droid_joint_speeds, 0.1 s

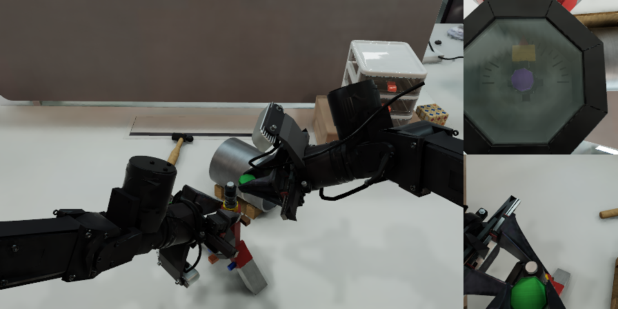R joints 22 96 78 -23 -44 -33, 368 -25 217, 24 84 -48, 96 -27 1, 26. L joints -35 92 54 9 8 -173, 370 10 148, 61 -62 -49, 72 70 0, 32. Camera -43 1 606, 77 0 -63, 0 -100 0

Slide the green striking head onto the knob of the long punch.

[0.03, 0.05, 0.07, 0.00, 0.02, 0.03, 1.00, 0.00, 0.00, 0.00, 0.00, 0.00, 0.00, 1.00]
